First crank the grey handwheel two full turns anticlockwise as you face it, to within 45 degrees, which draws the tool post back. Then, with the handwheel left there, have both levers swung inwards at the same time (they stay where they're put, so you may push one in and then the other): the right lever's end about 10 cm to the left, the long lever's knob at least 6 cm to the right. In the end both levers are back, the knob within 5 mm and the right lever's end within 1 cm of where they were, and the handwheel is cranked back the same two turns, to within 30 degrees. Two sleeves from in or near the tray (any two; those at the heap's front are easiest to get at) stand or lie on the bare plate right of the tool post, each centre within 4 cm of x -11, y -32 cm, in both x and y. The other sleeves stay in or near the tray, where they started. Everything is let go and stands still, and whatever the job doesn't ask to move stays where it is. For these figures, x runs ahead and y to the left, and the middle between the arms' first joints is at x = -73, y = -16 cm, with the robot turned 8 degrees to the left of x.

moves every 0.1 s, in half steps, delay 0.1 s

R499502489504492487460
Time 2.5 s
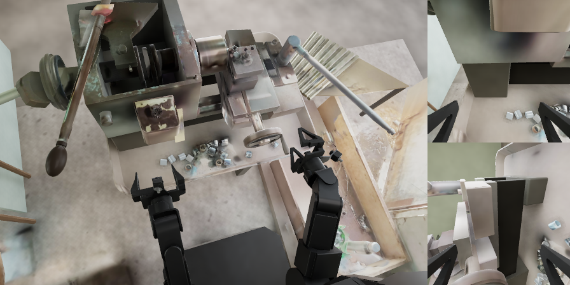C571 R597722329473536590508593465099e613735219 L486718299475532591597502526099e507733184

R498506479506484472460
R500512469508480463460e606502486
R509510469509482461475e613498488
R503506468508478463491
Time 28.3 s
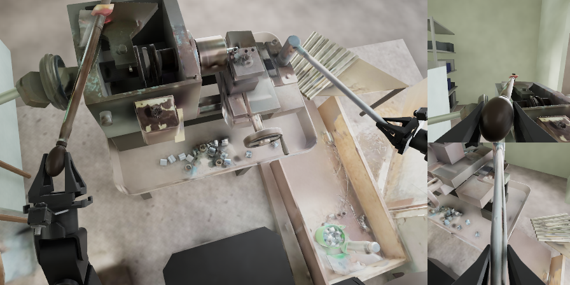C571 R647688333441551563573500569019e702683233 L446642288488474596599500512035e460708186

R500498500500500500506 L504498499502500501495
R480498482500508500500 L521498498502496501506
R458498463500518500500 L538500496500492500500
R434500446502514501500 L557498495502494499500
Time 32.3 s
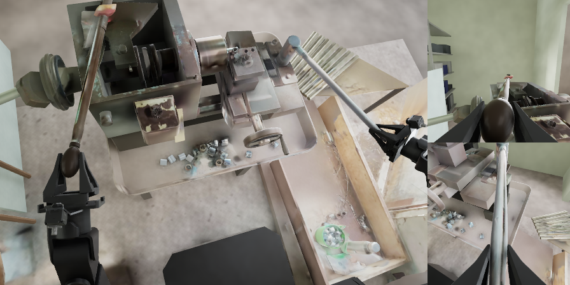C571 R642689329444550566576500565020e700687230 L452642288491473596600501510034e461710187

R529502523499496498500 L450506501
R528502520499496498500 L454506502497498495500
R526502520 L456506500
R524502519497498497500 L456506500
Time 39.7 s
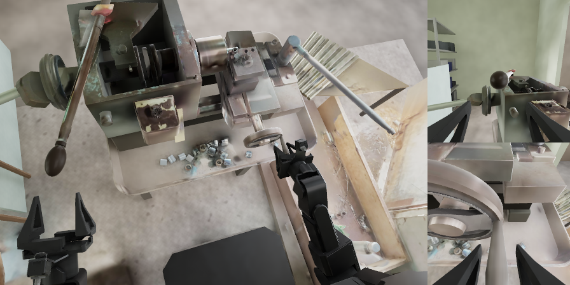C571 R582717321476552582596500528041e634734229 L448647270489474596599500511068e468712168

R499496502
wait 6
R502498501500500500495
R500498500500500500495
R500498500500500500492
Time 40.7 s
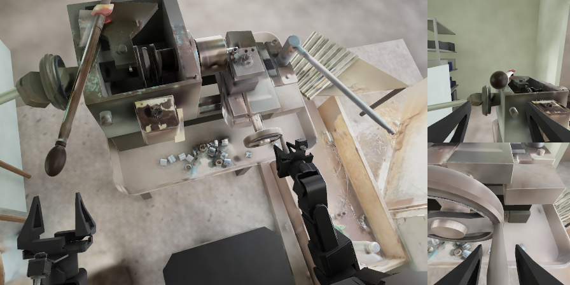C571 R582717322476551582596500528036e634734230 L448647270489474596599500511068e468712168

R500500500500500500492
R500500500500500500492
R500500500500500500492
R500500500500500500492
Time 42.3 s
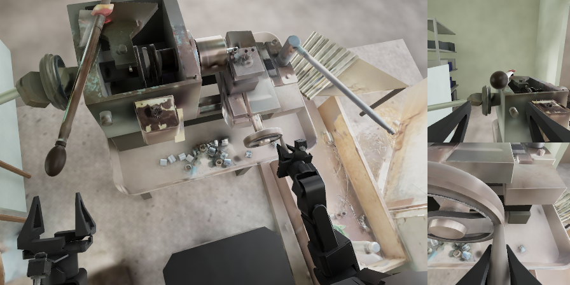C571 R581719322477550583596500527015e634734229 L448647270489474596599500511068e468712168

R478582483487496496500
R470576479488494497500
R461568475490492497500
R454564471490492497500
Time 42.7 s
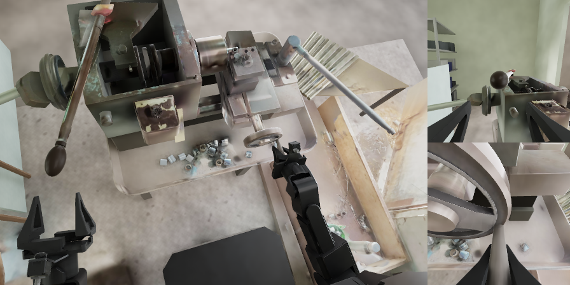C571 R580726322477551583596499527014e634734226 L448647270489474596599500511068e468712168

R448554469492492500500
R441546467491490502500
R439536466496490501500e487502494
R434526467498490501500e488502497
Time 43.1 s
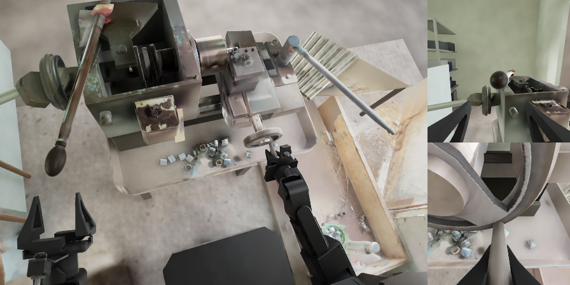C571 R575733321478552583597500525014e631735224 L448647270489474596599500511068e468712168

R432516467498486501500
R434504469499488504500
R435494472501492504500
R435486472503492505500
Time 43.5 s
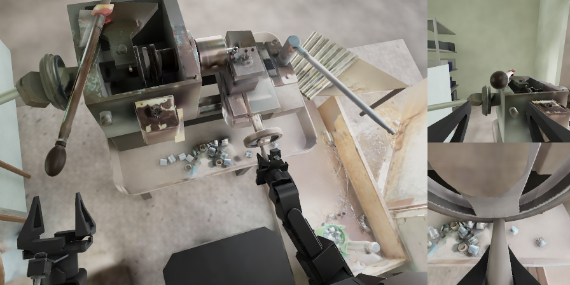C571 R569736319478553582596499527014e629735224 L448647270489474596599500511068e468712168

R437478474504490507500e484500512
R439472475504492507500e490498520
R446468479505490504500
R451464482506490502500
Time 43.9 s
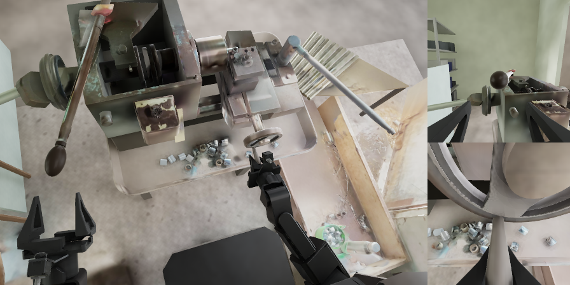C571 R561734316476551583596501527014e624735226 L448647270489474596599500511068e468712168

R459458484505494504500
R454450485506494508500
R456442486506494508500e487496532
R461434489509494507500e493494542
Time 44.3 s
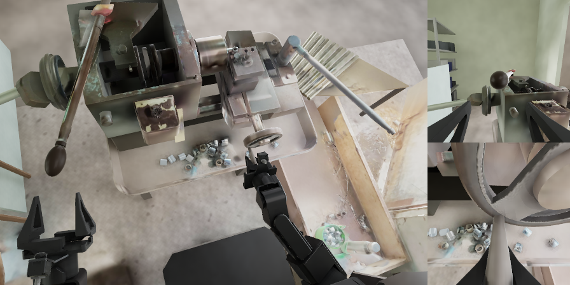C571 R558731315478553582597501525014e622735228 L448647270489474596599500511068e468712168

R467428493513492504500
R477430494511494505500
R483430495509496507500
R487422496510498509500e497492541
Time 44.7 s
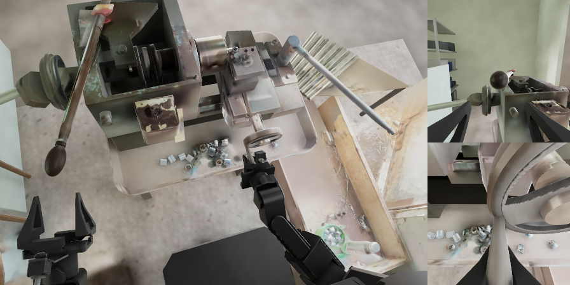C571 R556726314478552582596499527015e621734232 L448647270489474596599500511068e468712168

R492418500510500509500e502490546
R498416501513496506500
R503422503513496506500
R513424506513498506500
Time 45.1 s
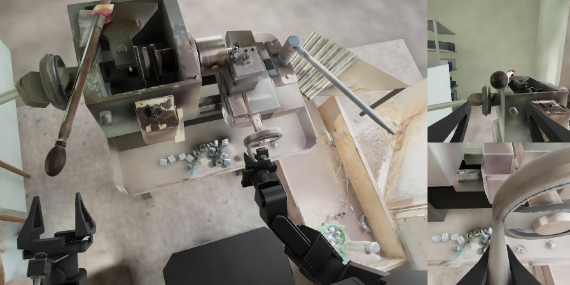C571 R555719314478553582597501525015e620733238 L448647270489474596599500511068e468712168

R519426505511500505500e516490540
R525426507511500505500e517488542
R528426510513500504500
R534434512512502503500
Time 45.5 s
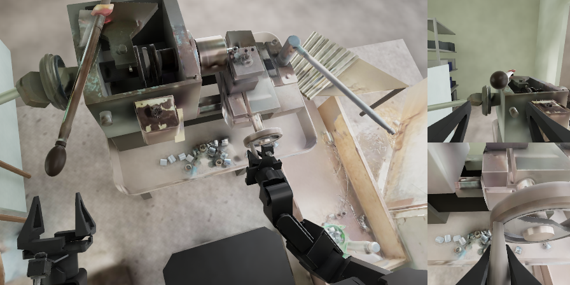C571 R557712315478554581597501526015e621732243 L448647270489474596599500511068e468712168

R539440511512502503500
R546440513512502503500
R552448514509504505500
R556456516508504502500
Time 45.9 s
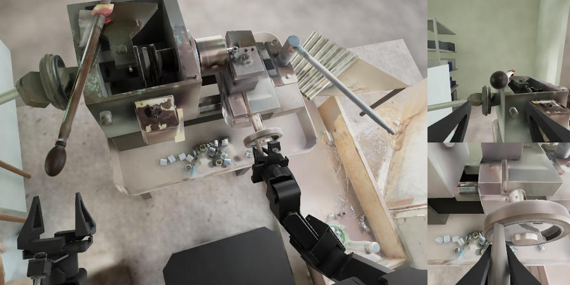C571 R561707316477553581596501527016e623731246 L448647270489474596599500511068e468712168

R558466516508504502500
R561474519506506500500e534498499
R564484518504506499500e533500493
R566492518502508501500
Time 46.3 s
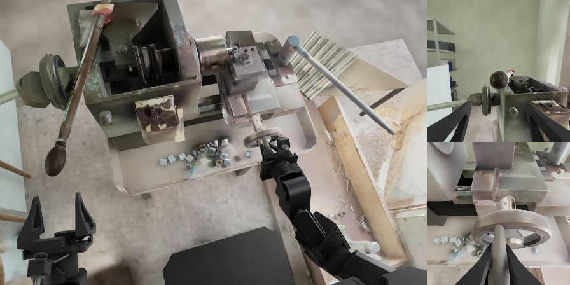C571 R566704317475553581596502528016e626730248 L448647270489474596599500511068e468712168

R566502518501508496500
R567510519501508496500
R566520518500508494500
R564528516498506493500
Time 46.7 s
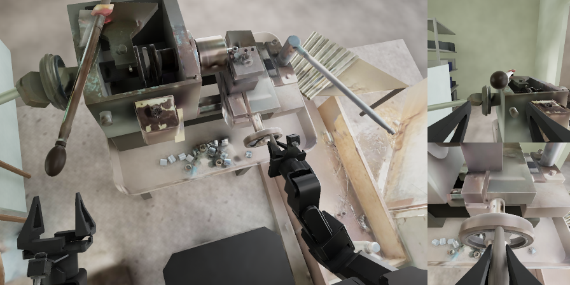C571 R571703319475552582596502528016e630730247 L448647270489474596599500511068e468712168

R558538514496506493500e545502473
R559546512496506491500e544502469
R553556511493506494500
R550562508492504492500
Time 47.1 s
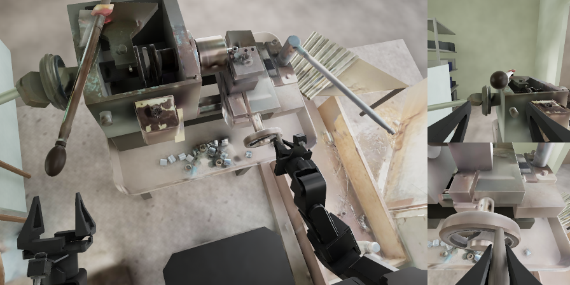C571 R576705321474550583596503528016e635730244 L448647270489474596599500511068e468712168

R544568506491504489500
R538570504489504489500
R533568501488504490500
R527560499488504490500
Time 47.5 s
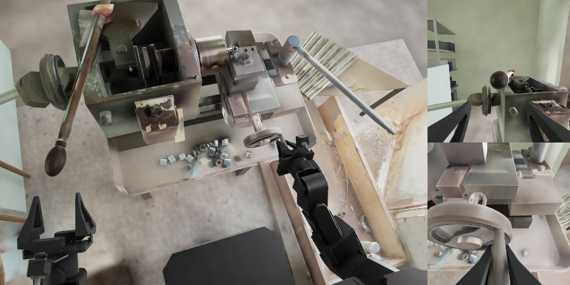C571 R578709322475550583596502528015e639730242 L448647270489474596599500511068e468712168

R523560498488502490500
R519558497488500490500
R518562495488500490500
R516562494488500490500
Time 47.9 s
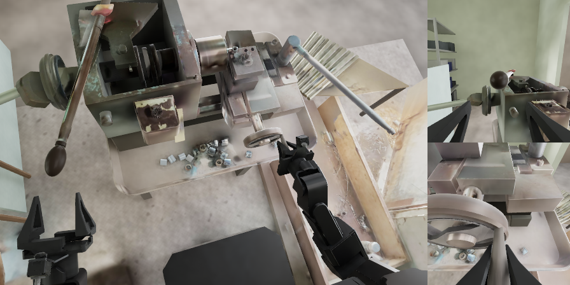C571 R580712322476550583596501527015e640731240 L448647270489474596599500511068e468712168

R514562494488500492500
R514556494490500493500
R514552494488500490500
R512548493488500490500
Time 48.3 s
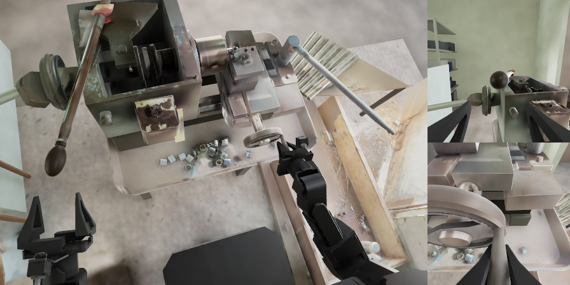C571 R581714323476550583596502526015e641731239 L448647270489474596599500511068e468712168

R512544493490498493500
R510540493491498493500
R510540493492498492500
R510538493492500492500
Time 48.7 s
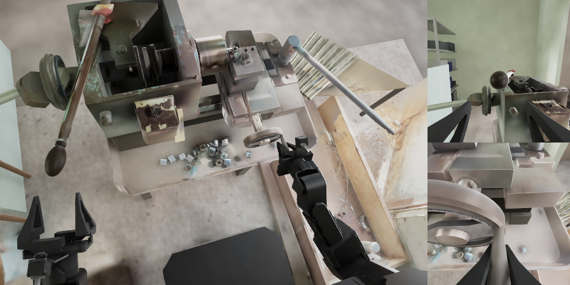C571 R581715323476551583596502526015e641731239 L448647270489474596599500511068e468712168

R510538493490500491500
R508538492490498493500
R508538492491498493500
R510534494492500492500
R510534494492500492500
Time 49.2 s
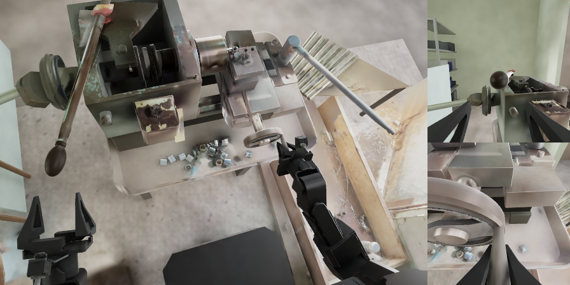C571 R581716323477552582596502526015e641731238 L448647270489474596599500511068e468712168

R507546491491498493500
R503554488491498493500
R502568486492496492500
R497576482490496493500
R489582478488494492500
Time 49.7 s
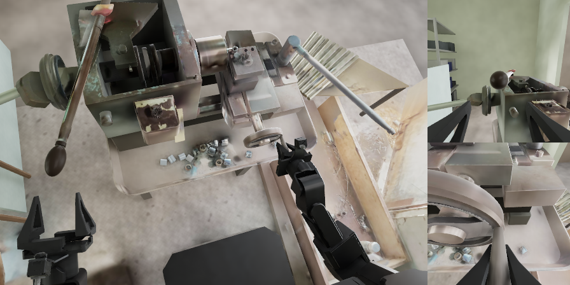C571 R581718323477550584597501526015e642731237 L448647270489474596599500511068e468712168

R480582476488492492500
R475578472487492494500
R469572471489492495500
R461564468490492497500
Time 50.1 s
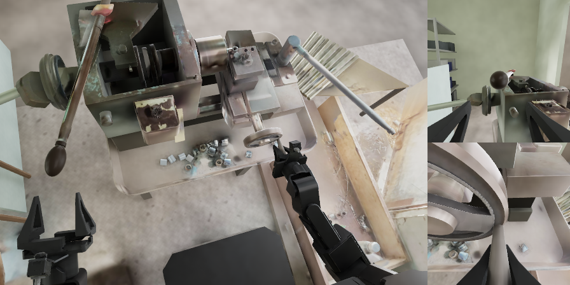C571 R580726323478550584597499526014e642731234 L448647270489474596599500511068e468712168

R454558464490490499500
R446550464492490500500
R444540464494490500500
R438530462495490503500
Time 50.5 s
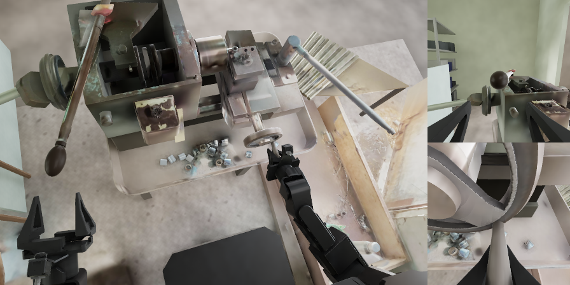C571 R577733322479552583597498526014e640732232 L448647270489474596599500511068e468712168

R435520463497490503500
R434512463498488506500
R433502465498488506500
R435492465501490504500
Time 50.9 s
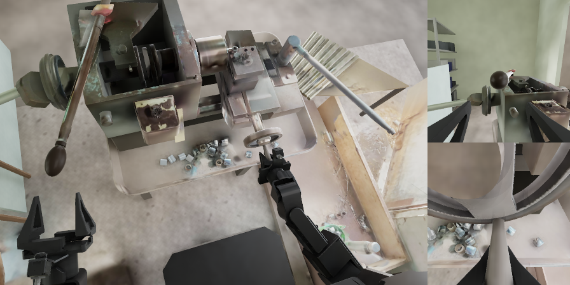C571 R571736319478553582596499527014e635733230 L448647270489474596599500511068e468712168

R436484470502492507500
R435478472502490507500
R439472473505490505500
R444468476505492505500
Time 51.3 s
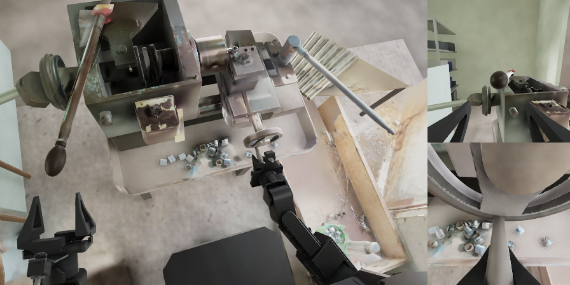C571 R565736317477552582596499527014e630734230 L448647270489474596599500511068e468712168

R446464479504494507500
R449458482504494507500
R453452483504494507500e481498524
R456446486506494508500e486496529
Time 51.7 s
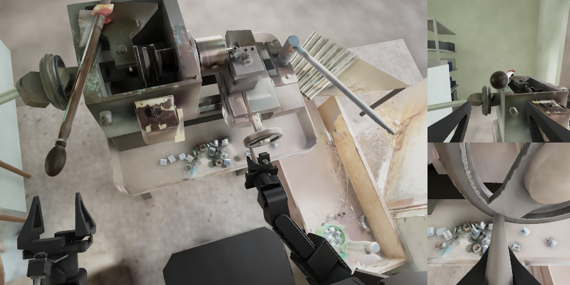C571 R560733315478552582597500525014e626734230 L448647270489474596599500511068e468712168

R460440489509492505500
R469438491509494505500
R471434492508494508500
R474426495509496511500
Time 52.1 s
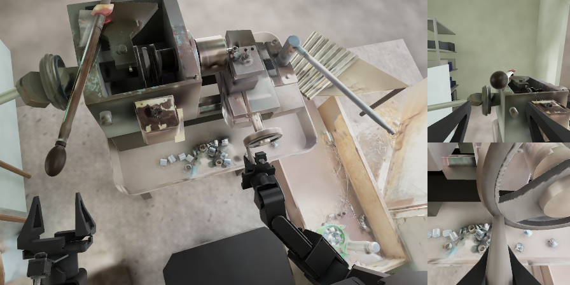C571 R557728314478553582596499526015e624734235 L448647270489474596599500511068e468712168

R480422497510496509500e490492535
R486420498510498509500e495492540
R491418502515496506500
R499424504513496506500
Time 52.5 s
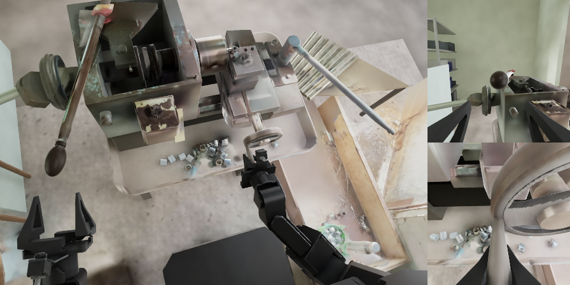C571 R555721314478553582597501525015e622733238 L448647270489474596599500511068e468712168

R507426504511498505500
R513426506511500505500
R519428507511500505500e512490539
R525430509511502505500e518488538
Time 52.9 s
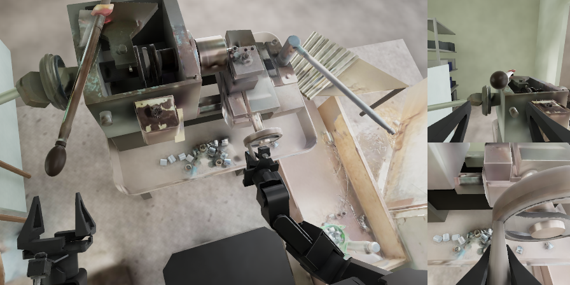C571 R556716314478554581597501525015e621732242 L448647270489474596599500511068e468712168

R526428511513500506500
R532434513513500506500
R536440512511500505500
R542444514510502503500
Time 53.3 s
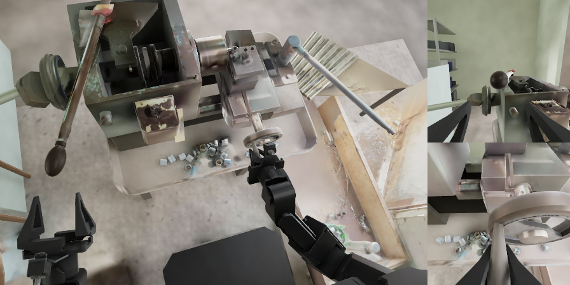C571 R558710315477553581596501526015e622731246 L448647270489474596599500511068e468712168

R548448515510504503500
R551456516508504502500e523498506
R555462517508504502500e525498501
R560470517505508504500
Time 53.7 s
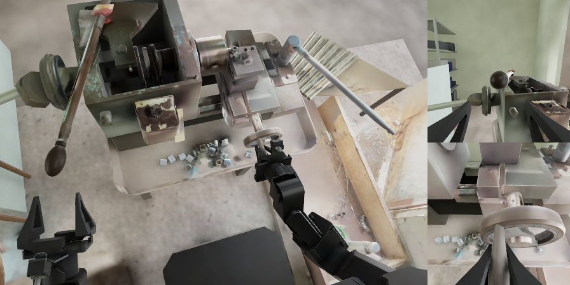C571 R562705317476553581596501528016e625730248 L448647270489474596599500511068e468712168

R560480517504508501500
R562488517502506499500
R564496518503506497500
R564504518502506494500e543500487
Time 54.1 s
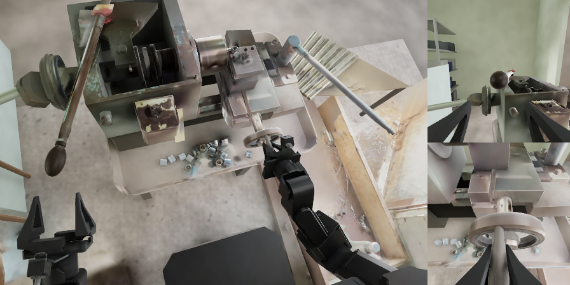C571 R567703318475552582596502528016e627730248 L448647270489474596599500511068e468712168

R564512518500506494500e540502482
R564520518499508498500
R562528515500508494500
R559538512496506491500
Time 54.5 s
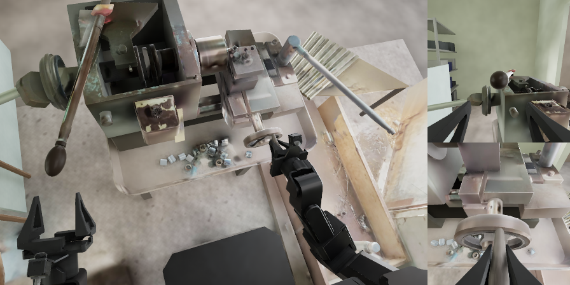C571 R572703320475551582596502528016e632730247 L448647270489474596599500511068e468712168

R555546511494506492500
R551552510494506492500
R548560507492504492500
R545566504490504491500
